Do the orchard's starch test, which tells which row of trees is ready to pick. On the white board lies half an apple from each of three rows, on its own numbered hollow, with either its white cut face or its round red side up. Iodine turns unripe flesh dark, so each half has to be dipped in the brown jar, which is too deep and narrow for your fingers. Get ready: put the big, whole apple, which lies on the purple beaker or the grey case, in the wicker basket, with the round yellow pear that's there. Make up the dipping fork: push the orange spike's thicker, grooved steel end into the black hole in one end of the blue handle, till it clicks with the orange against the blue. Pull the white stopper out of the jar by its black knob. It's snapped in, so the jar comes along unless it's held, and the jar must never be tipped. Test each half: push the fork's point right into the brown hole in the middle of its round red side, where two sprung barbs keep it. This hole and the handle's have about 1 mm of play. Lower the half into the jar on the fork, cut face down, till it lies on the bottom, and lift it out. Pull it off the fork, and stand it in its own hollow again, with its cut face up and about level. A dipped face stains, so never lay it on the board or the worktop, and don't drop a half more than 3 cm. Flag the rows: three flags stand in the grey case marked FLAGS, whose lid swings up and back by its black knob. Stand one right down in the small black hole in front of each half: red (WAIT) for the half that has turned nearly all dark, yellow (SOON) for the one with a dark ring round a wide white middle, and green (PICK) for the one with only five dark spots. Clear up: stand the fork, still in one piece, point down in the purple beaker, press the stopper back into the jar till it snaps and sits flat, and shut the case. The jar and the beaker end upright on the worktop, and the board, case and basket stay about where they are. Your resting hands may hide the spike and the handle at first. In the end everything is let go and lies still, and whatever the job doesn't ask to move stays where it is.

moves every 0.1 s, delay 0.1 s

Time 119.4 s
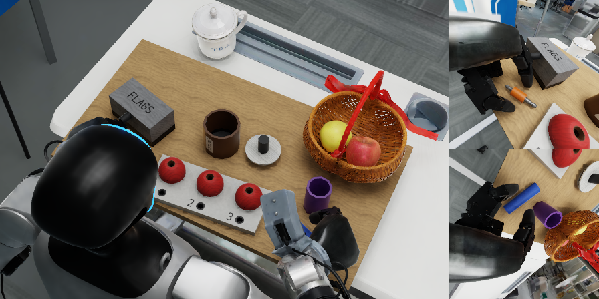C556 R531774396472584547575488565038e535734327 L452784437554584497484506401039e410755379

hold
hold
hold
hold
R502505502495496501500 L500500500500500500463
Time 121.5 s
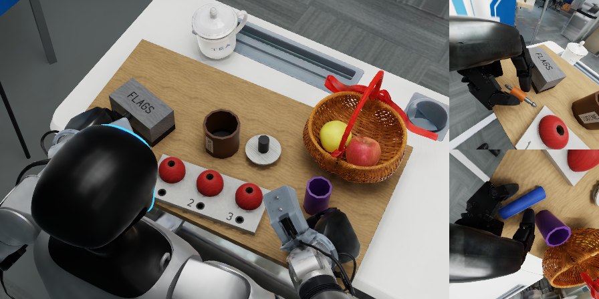C556 R531783399466588532567499574038e535737333 L452776436555584496484506402015e408754381

L499499502
hold
hold
hold
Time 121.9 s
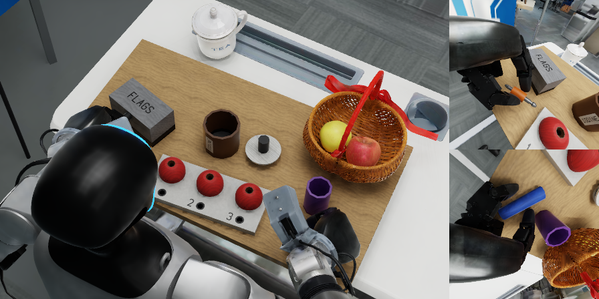C556 R531783399466588532567499574038e535737333 L452775437554584496484506402015e408754381

hold
R500500500500500500460 L511493498507503499490
R500500500500500500460 L523485495513506497490
R500500500500500500474 L540474491521512494490
R500500500500500500482 L549468489525515493490
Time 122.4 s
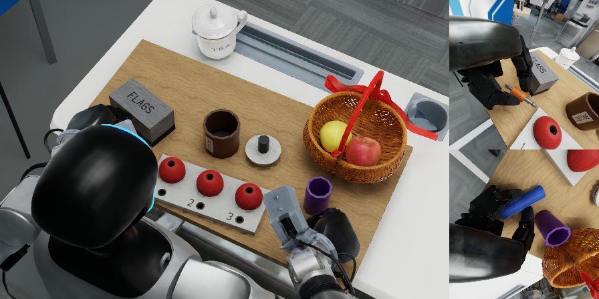C556 R531783399466588532567499574021e535737333 L458771436556583504479519404015e410755381

R500500500500500500482 L553465489528516492490
R500500500500500500482 L554465488528516492490
R500492500 L552467487527515492490
R500483500 L549470487525515493490
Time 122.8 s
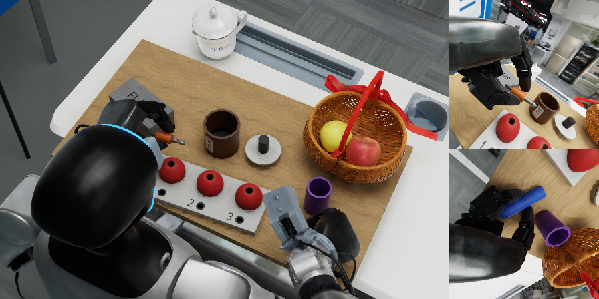C556 R531783399466588532567499574021e536736333 L476758434565573521467552422015e415757383

R495472500499499501490 L539478488520512495490
R491465501499498501490 L532483489516510496490
R476459502499494503490 L520490491508506497490
R464455502498490505490 L511496494503504498490
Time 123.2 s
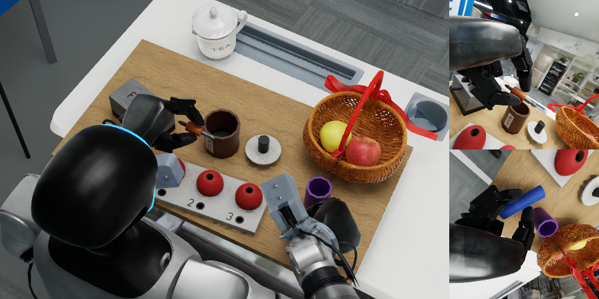C556 R529774399464588531565500576021e537733335 L486752432571565527462568437015e419757386

R457455510496487507490 L505499496
R458458516494485507490 L504499496
R465470528493485508490 L504499496
R474480536492486507490 L504499496
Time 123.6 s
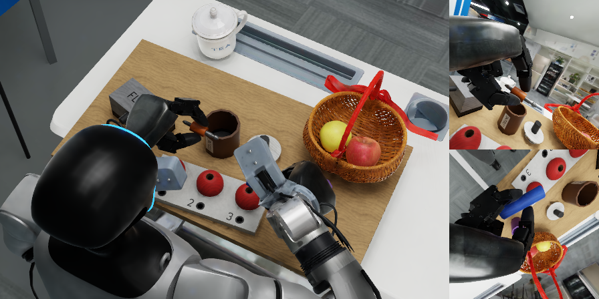C556 R514756406453585523550505586021e539729345 L487751432571564528461569439015e420757386

R486492536492490506490 L503499497
R493498531494493504490 L502499498
R499502518497497502490 L502499499
R501501509
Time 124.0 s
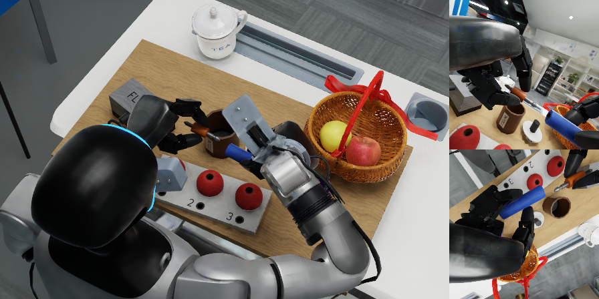C556 R507752418444583509537515592021e537725359 L487751431572564527461569439015e420757386

R502500503
R501497502
R501497502
R501496502
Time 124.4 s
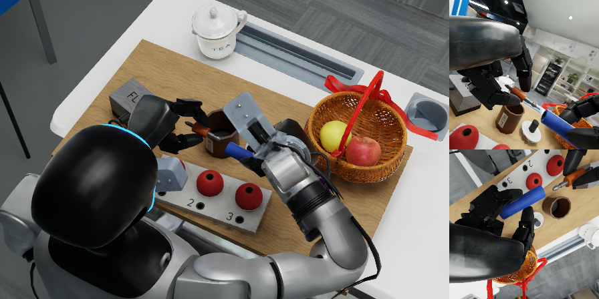C556 R508753419444583508537516592021e537725361 L488751431572564526461569439015e420757386

R501497502
R501497502
R501498501
hold
hold
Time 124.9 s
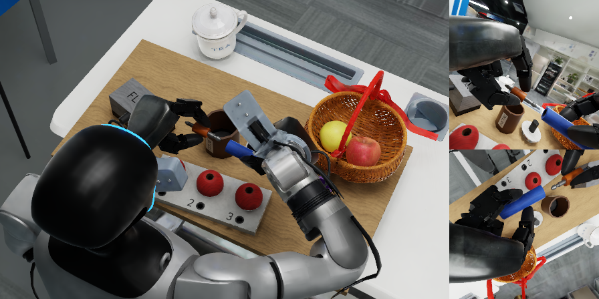C556 R508752419444582509537515592021e537724361 L488751431572564526461569439015e420757386

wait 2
L502500498
L503500496
L504499495
L505498495
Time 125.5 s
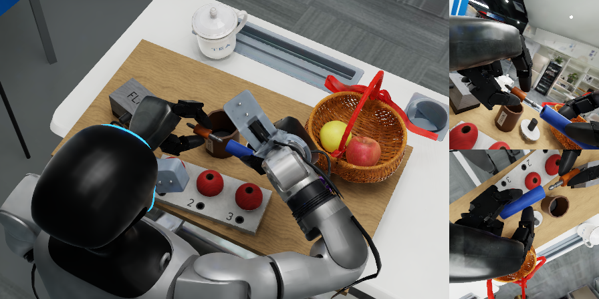C556 R508752419444582509537515592021e537724361 L488751430573564526461569439015e421758386

L506498495
L506499495
L506500496
L506500496
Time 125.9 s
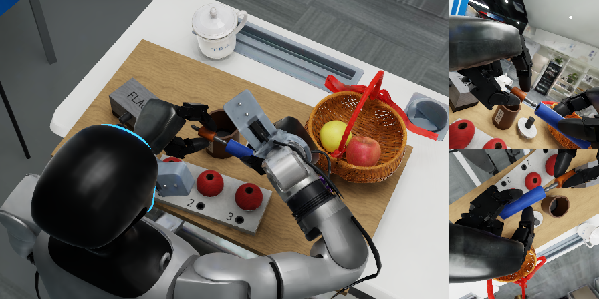C556 R508752419444583509537515592021e537724361 L491751429573563526462569439015e423758385

L504501497
L504501497
L505501497
L504501498
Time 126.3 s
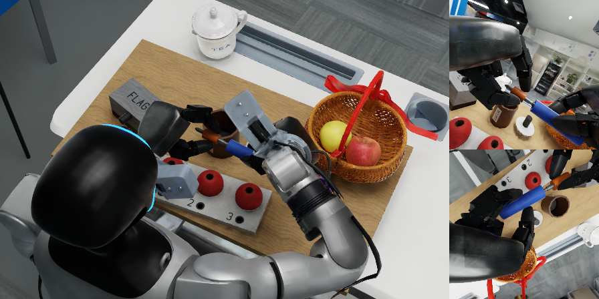C556 R508752419444583509537515592021e537724361 L493751427573563526462569439015e424759385

L504501498
L504500498
R498500500500499501490 L504500497
R496499501 L504500496500501500490
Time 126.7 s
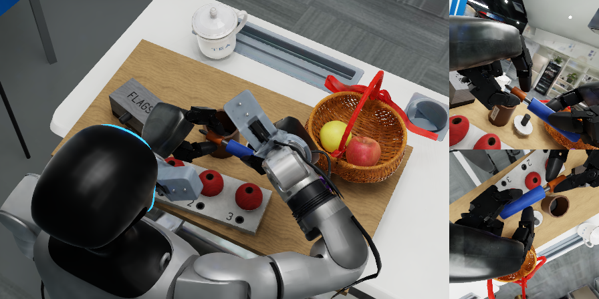C556 R508752419444583509537515592021e537724361 L494751427573564526461569439015e426759385

R494498501500498502490 L504499495
R493498501501498502490 L504499495500502500490
R491498501501497503490 L505499494500503500490
R490497502502496503490 L505499493500504499490
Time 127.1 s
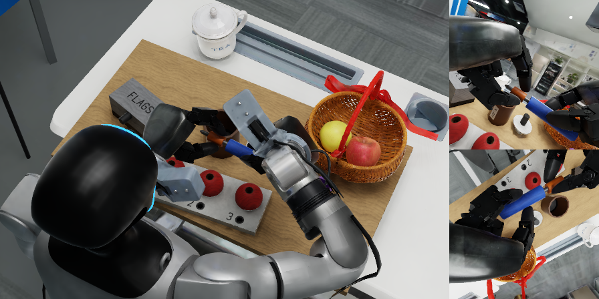C556 R508752419444583509537515592021e537724361 L494751427573563526462569439015e426759385

R488497502502496503490 L506499492500505499490
R486496502502495504490 L507499491500505499490
R487496501501496503490 L506499492499504500490
R485495501502495504490 L507499490499505499490
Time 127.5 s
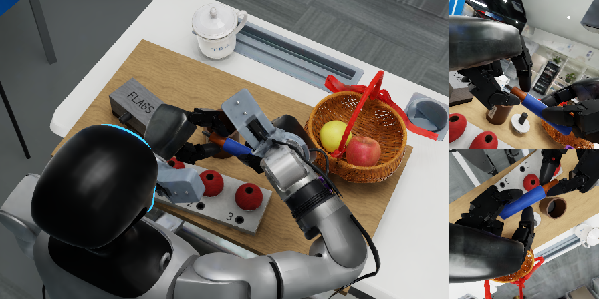C556 R507751420443582509536514592021e537724361 L495751426574563525461570440015e426759385

R487495501502495504490 L507499490499505499490
R484494501502494505490 L508498489499506499490
R482494501503493505490 L509498487499507499490
R482494501503494505490 L509498487499507499490
R500500500500500500490 L500500500500500500490
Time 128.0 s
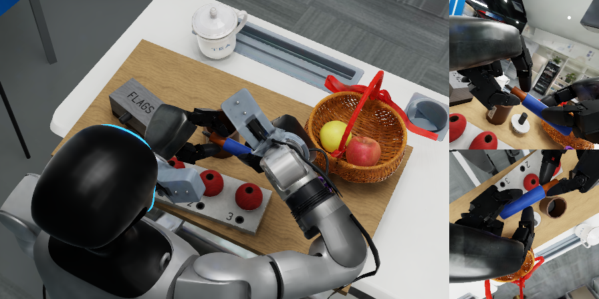C556 R507751420444582509536514592021e536724361 L495751426574563525461570439015e426759385

hold
R497500500
R496500501 L501501498
R496500501 L501501498
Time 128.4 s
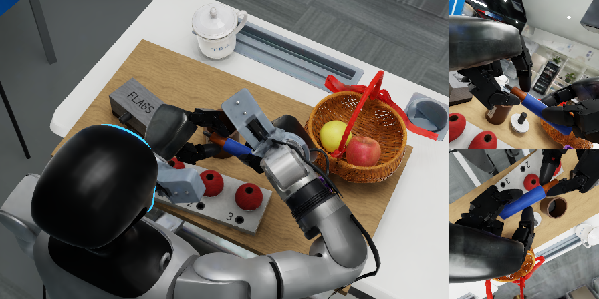C556 R507751419444582509536515592021e537724361 L495751425574563525461569439015e426759385

R496499501 L501501498
R496500501 L501500498
R496499501 L501500498
R496499501 L501500498
R497499501
R498499501
R499499500 L500500500
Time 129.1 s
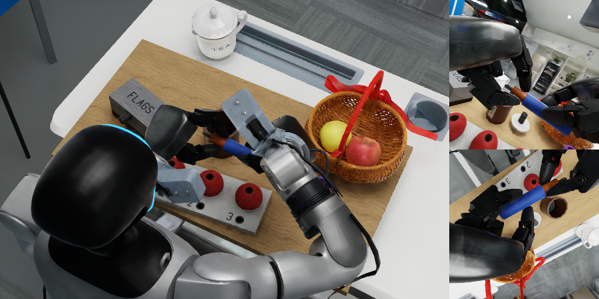C556 R507752419444582508536515592021e537724361 L495751425573563525461569439015e426759385

R500500500 L499500501
R501500500500500500490 L499500501500499500490
R502501499 L499500502
R503502499499501499490 L498501503
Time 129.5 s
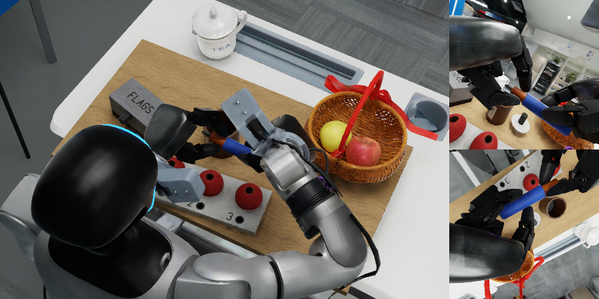C556 R507751420443582509536515592021e537724361 L495751426574563525461570439015e426759385

R504502499 L497501503
R505502499499502498490 L497501503500498501490
R505502499499502498490 L497501504
R507503499499503498490 L497501504
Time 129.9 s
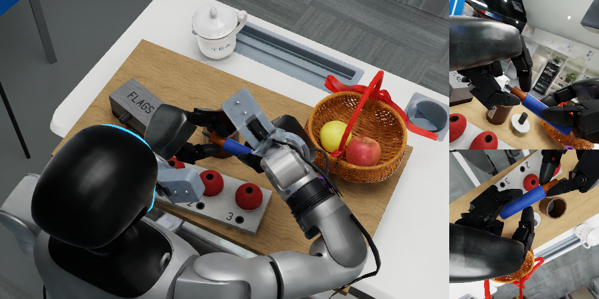C556 R507751419443582509535515592021e537724361 L495751426574563525461569439015e426759385

R507503499499503498490 L496501505501497501490
R500500500500500500490 L500500500500500500490
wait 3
R501500500500500500526
R501500500500500500526
R501500500500500500520
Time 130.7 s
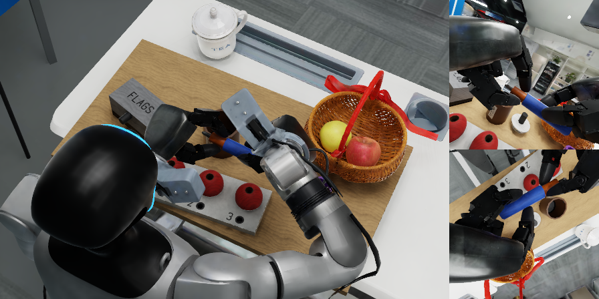C556 R506751420442581508534515593024e537724361 L495751425574563524460569440015e426759384

R506503499499502498514 L498500503
R511496498499503498510 L498500503
R515488498499502498508 L498499503
R515477493504499498507 L497503503492502494490
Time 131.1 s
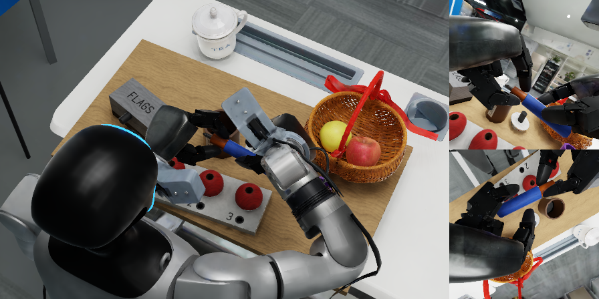C556 R507750420443582509535514593036e537723360 L495751425574563524460569439015e426759384

R514470488508496498506 L496507503484506487490
R506465479521489496505 L495509507475509481490
R498463473531483494505 L495508511471511478490
R493475478539479492505 L494504513471511477490
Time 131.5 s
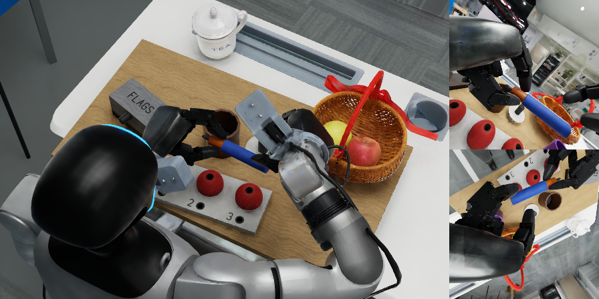C556 R513739413446582520528495596037e540719349 L494754427586552503467559426015e425759383

R490484486542477491505 L494503513471511477490
R491493503542478491505 L495501510477509480490
R494496514541480490505 L496500508481508483490
R498502519533485491505 L497499504489505490490
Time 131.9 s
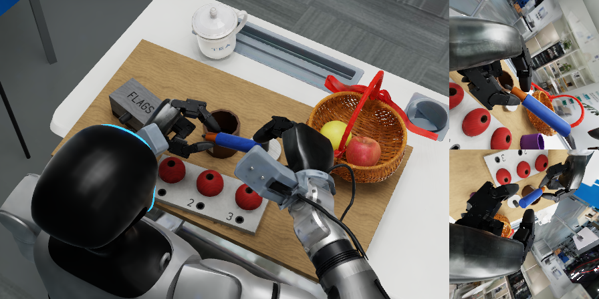C556 R510736412445570545502447585037e540723337 L493755430594528481470542414015e426759384

R500509516524489492505 L499498502495502495490
R501508509512494495505 L500497500
R502505503504498498500 L500498500
R502503499
